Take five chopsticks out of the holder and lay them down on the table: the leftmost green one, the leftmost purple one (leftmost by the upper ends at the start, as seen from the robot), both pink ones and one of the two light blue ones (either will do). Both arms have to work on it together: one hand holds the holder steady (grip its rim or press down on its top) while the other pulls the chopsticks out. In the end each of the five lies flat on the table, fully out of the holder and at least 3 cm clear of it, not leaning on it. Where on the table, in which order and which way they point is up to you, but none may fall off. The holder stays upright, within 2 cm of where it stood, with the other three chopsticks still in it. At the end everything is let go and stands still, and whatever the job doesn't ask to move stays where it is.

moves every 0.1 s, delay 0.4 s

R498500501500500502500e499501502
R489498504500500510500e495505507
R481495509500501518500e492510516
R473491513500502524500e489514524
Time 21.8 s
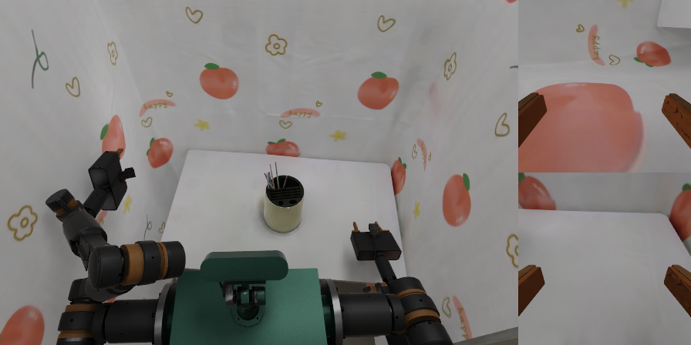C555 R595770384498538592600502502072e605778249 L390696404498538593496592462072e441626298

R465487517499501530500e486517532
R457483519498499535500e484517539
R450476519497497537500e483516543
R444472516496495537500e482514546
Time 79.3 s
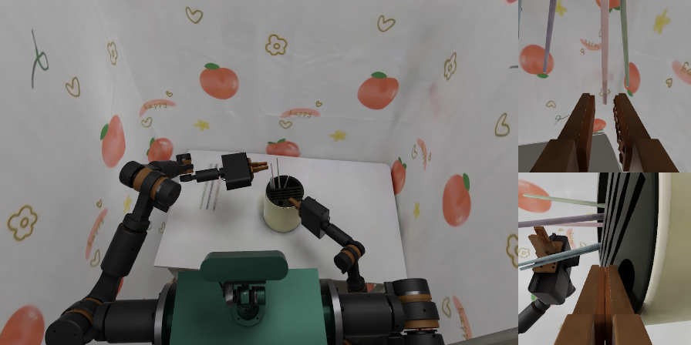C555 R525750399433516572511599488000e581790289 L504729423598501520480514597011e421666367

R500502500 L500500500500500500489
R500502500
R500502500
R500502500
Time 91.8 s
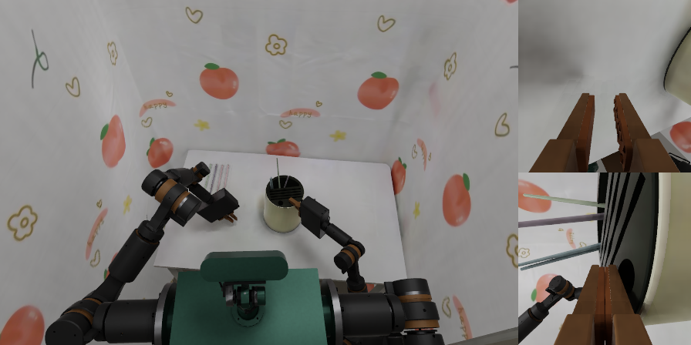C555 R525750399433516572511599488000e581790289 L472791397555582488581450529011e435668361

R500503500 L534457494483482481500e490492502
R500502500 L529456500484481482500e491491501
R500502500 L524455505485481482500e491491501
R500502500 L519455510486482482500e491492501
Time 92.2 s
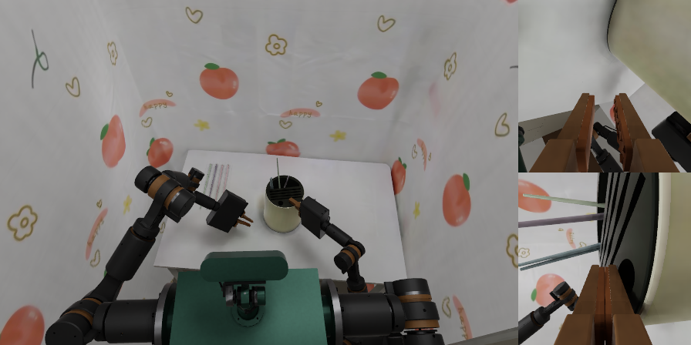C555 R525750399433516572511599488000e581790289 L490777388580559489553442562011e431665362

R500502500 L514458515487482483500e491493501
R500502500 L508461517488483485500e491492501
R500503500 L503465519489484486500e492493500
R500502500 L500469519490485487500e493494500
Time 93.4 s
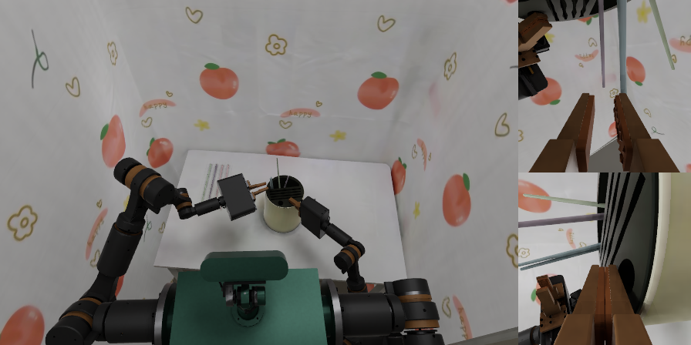C555 R525750399433516572511599488000e581790289 L503732404591503540461478590011e422657363

R500502500
R500502500
R500502500
R500502499
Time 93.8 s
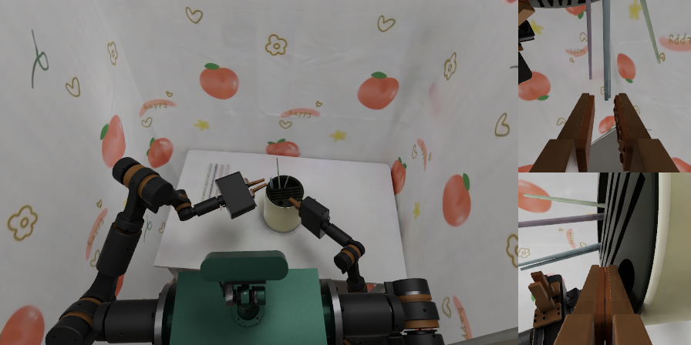C555 R525750399433516572511599488000e581790289 L502730405590500544457482588011e421656363

R499502500
R499502500
R500502500
R500502500
R500502500
R500502500
R500503500
R500502500
R500502500 L502500501
R500502500 L504500502
R500502500 L505499502
R500502500 L504500502
R500502500 L503500502e491502505
R500502500 L503500502e489502506
R500502499 L502499502
R500502500 L503500501
R500502500 L503500501
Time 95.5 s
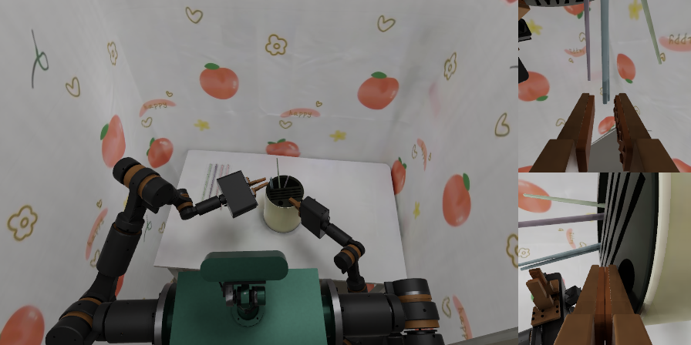C555 R525750399433516572511599488000e581790289 L503730406590500544457482588011e421656363

R500502500 L502500501
R500502500 L502500501e491502505
R500502500 L502500501e489502506
R500502500 L502499502
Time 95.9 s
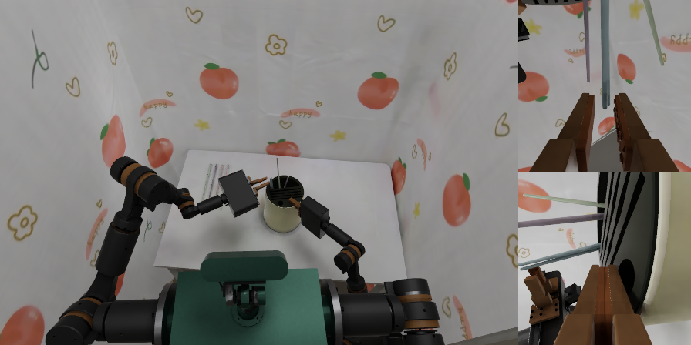C555 R525750399433516572511599488000e581790289 L504730407590500544457483588011e419657364

R500502500 L502500501
R500502500 L502500501
R500502500 L502500501
R500502500 L502500501e492502504
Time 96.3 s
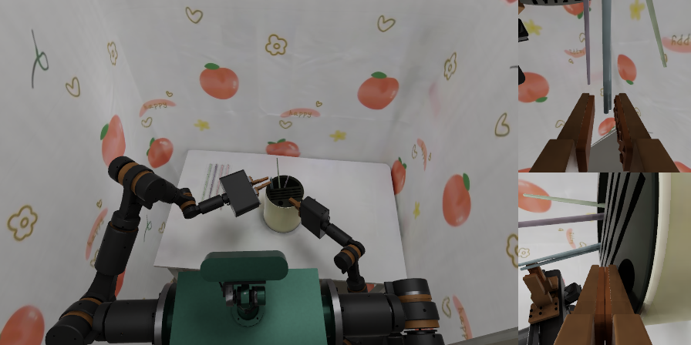C555 R525750399433516572511599488000e581790289 L505730407590500544457483589011e417658365

R500503500 L502500501e491503505
R500502499
R500502499
R500502500
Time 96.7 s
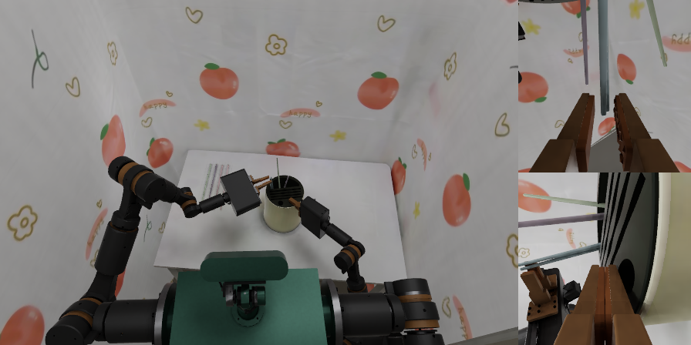C555 R525750399433516572511599488000e581790289 L506730408590500544457482588011e417658365

R500502500
R500502500
R500502500
R500503500
R500503500
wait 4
R500502500
hold
R500502500 L500500500500500500489
R499502500 L500500500500500500489
R500502500
R500502500
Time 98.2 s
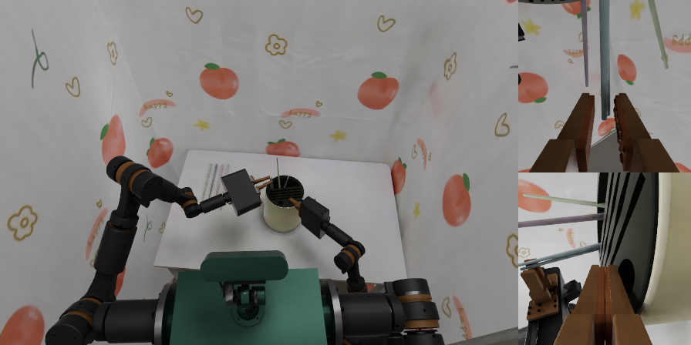C555 R525750399433516572511599488000e581790289 L506730408590500544457483588011e415659366

R500502500
R500502500 L500494499500502501498
R499502500 L500488497500504501498
R500502500 L499484497500504501498
R500502500 L499486498500504501498
R500502500 L499485498501505501498
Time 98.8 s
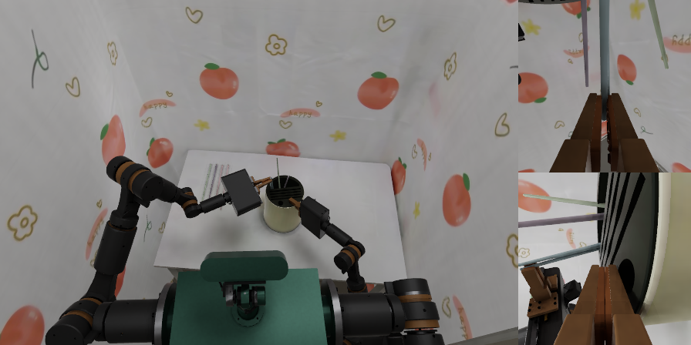C555 R525750399433516572511599488000e581790289 L506730408590501543457482589003e415658366

R500502500 L499486498500505501498
R500502500 L499485498500505500498
R500502500 L499487498500504500498
R500502500 L499487498500504501498
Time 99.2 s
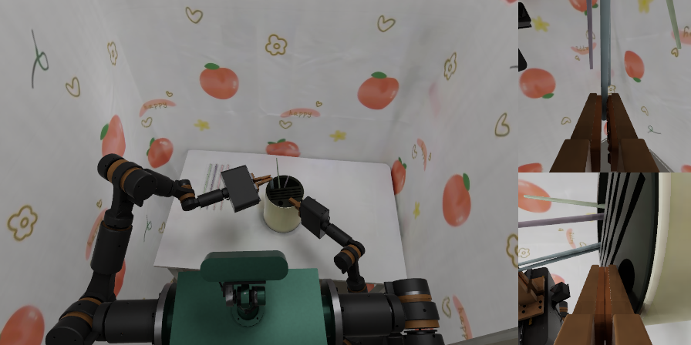C555 R525750399433516572511599488000e581790289 L506725407593502537464481591003e412653364

R500502500 L499486498500504501498
R500502500 L499485498500504501498
R500502500 L499486497501505501498
R500502500 L500486498500505501498
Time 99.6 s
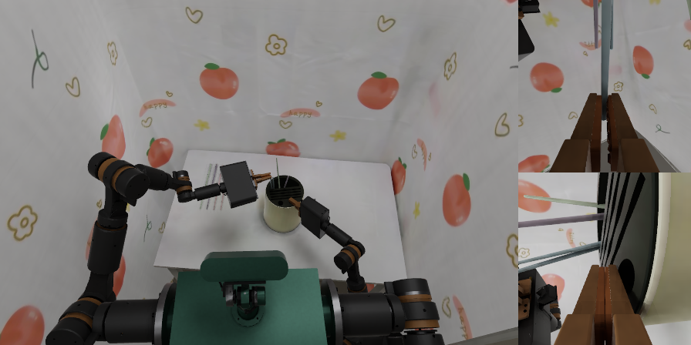C555 R525750399433516572511599488000e581790289 L506719405595504530471481594003e409649362

R500502500 L500485498500504501498
R500502500 L499485498500504500498
R500502500 L499489497500504500498
R500502500 L499489498500504501498
